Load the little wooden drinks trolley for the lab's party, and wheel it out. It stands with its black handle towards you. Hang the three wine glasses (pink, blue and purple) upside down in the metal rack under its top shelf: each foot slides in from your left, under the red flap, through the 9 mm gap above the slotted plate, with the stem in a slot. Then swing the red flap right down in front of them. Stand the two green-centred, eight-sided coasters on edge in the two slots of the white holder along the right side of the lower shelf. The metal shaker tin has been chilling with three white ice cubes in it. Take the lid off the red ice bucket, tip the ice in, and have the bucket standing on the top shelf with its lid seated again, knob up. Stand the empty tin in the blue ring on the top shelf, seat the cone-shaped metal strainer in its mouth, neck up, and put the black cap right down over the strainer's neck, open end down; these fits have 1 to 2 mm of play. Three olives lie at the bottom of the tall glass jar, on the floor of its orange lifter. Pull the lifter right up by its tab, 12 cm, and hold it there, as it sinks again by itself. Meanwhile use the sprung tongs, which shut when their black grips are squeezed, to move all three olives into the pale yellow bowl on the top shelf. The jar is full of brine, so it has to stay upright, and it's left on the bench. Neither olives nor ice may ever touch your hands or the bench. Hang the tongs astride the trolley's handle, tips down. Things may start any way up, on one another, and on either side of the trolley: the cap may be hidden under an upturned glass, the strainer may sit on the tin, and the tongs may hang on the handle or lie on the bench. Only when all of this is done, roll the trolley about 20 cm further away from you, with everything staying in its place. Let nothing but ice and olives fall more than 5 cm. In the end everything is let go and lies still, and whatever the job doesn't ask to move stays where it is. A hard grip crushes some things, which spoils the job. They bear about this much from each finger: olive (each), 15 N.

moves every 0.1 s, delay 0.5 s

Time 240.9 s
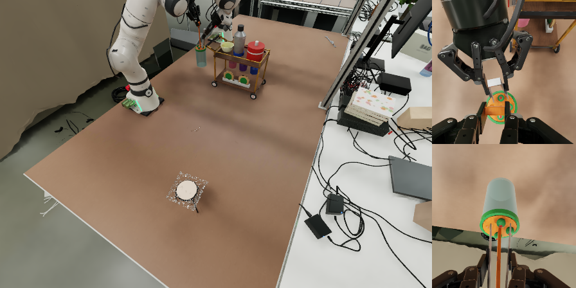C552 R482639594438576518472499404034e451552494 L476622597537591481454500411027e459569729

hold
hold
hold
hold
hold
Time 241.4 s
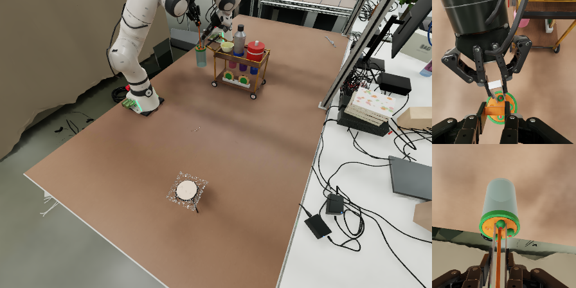C552 R482640594438576518473500404028e451552494 L476622597537591481454500411027e459569729

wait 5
R502492499
R503485499
R504477499
R503471498
R500461490
R498453483499500503500
R501440470500493499500
R504430460502487496500
R510428449504478490500
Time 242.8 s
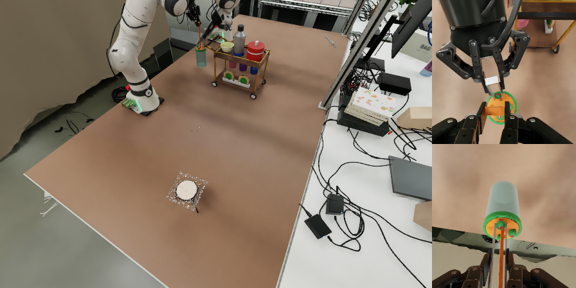C552 R485637594440578518473502404028e450551494 L476622596537591480454500411027e459569729

R514431441505473486500
R518440435505469483500
R520447432506466482500
R522458431506464481500
R523465431506464481500
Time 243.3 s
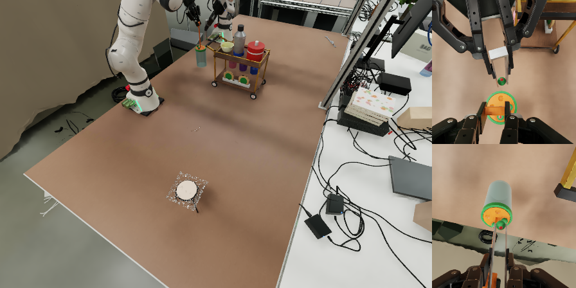C552 R489618585444582514483505402028e445545492 L476622596537591480454500411027e459569729

R522478432505464481500
R522488433504465481500
R523503438504467480500
R523514442503468481500
R518526451503473483500
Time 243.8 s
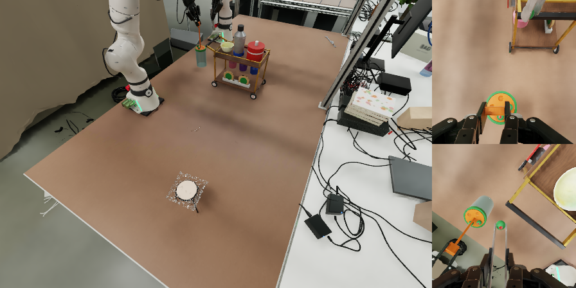C552 R499600565463593503522512403028e434537487 L476622596537591480454500411027e459569730

R516535457503476486500
R509535468502485490500
R504532477501491495500
R498522487501496498500
R496514495
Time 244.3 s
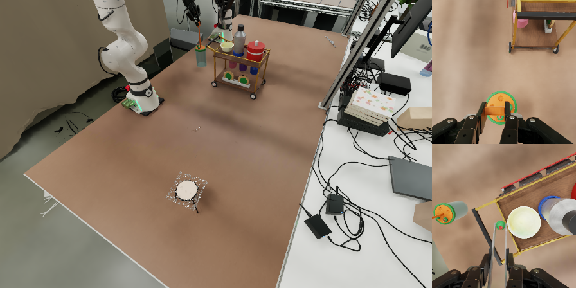C552 R513595542491600500567506426028e415528486 L476622596537591480454500411027e459569730

R495508499
R495505500
R495505501
R495505501
R496505500
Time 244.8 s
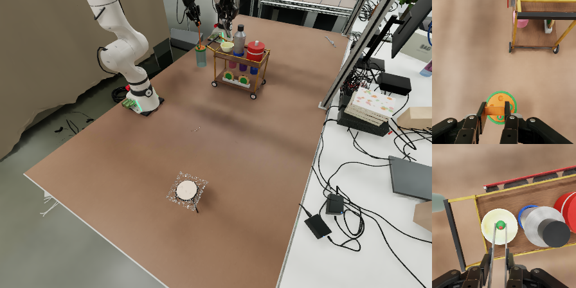C552 R517603533500600499577499436028e406526489 L476622596537591480454500411027e459569730

R497504500
R498502501
R499501502
hold
hold
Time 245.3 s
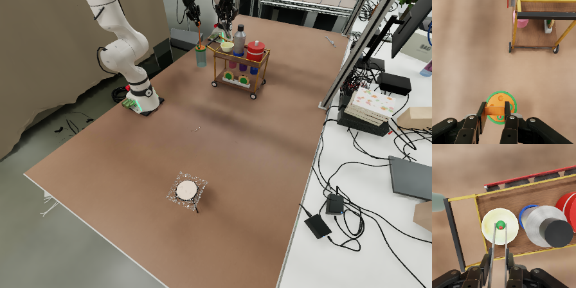C552 R516604533499600501577501436028e404526490 L476622596537591480454500411027e459569730

hold
hold
hold
R501505500
R501511500
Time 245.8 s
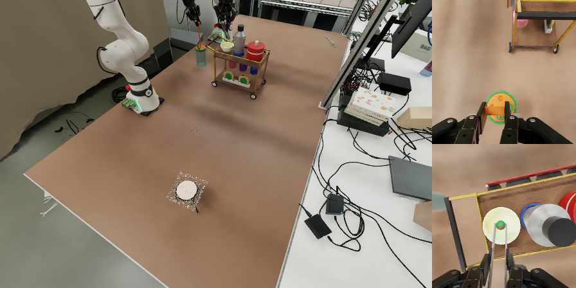C552 R516605533499600501577501436028e404526490 L476622596537591480454500411027e459569730

R500518500
R500523500
R500525500
R500525500
R501524501
R501523502
R502516502
R502511502
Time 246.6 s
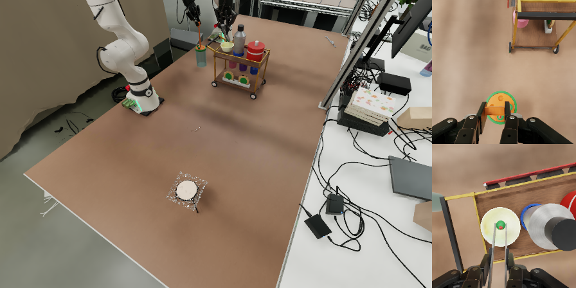C552 R516610533500600501577501436028e404526491 L476622596537591480454500411027e459569730

R503506503500500501506
R503504503500500501506
R503503503500500501505
R503503503
R503503503
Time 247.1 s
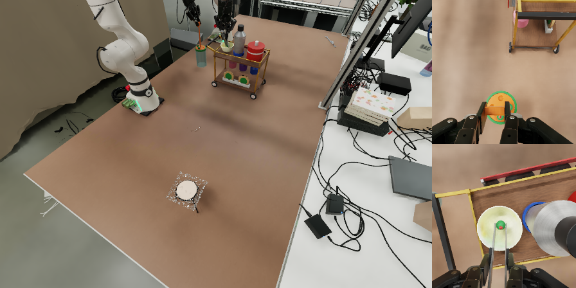C552 R515616532500600501577501436028e404526490 L476622596537591481454500411027e459569730

R503502502
R502500503
R502498503
R501497503
R500498501
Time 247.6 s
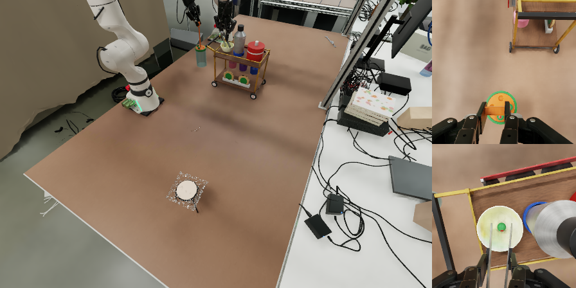C552 R515617532499600501577501436035e405526490 L476622597537591481454500411027e459569730

R499498500
R498499498
R498500498
R498500498
R498500498
